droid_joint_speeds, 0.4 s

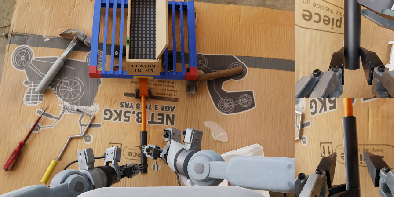R joints -35 49 -68 98 108 10 24, 236 14 66, 27 52 -81, -8 -83 -55, 42. L joints 62 -42 41 -97 -95 4 -8, 180 27 59, 22 -63 -74, 9 -75 66, 22. Camera 107 12 1219, 25 0 -97, -1 -100 0

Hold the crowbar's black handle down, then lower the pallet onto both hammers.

[-0.01, 0.09, 0.00, -0.12, 0.01, 0.00, -0.03, 0.59, -0.01, 0.00, 0.00, 0.00, -0.01, 0.03, 0.00, 1.00]
